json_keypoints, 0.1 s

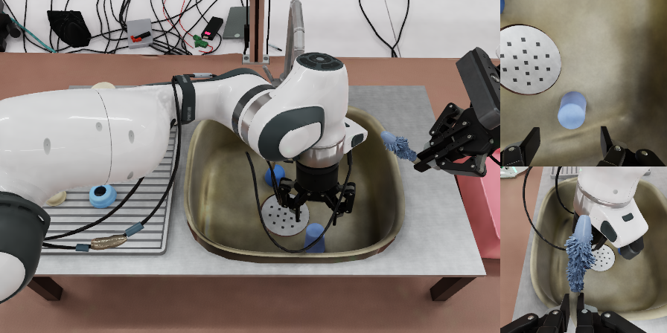R 390 -268 317, -1 57 -82, 100 1 0, 12. L 383 -119 122, -23 -10 -97, -16 -98 14, 70. Camera -1 7 873, 56 1 -83, 2 -100 0
{"right": {"points": [391.0, -336.7, 415.4, 373.7, -268.2, 317.0, 406.1, -267.8, 316.9]}, "left": {"points": [410.1, -107.5, 237.9, 375.2, -163.2, 127.9, 390.0, -75.2, 115.5]}}

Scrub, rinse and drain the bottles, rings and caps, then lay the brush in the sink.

{"right": {"points": [391.0, -336.6, 415.4, 379.9, -268.1, 317.0, 399.9, -267.8, 317.0]}, "left": {"points": [407.7, -111.2, 230.1, 376.9, -163.7, 117.3, 390.5, -74.8, 108.4]}}
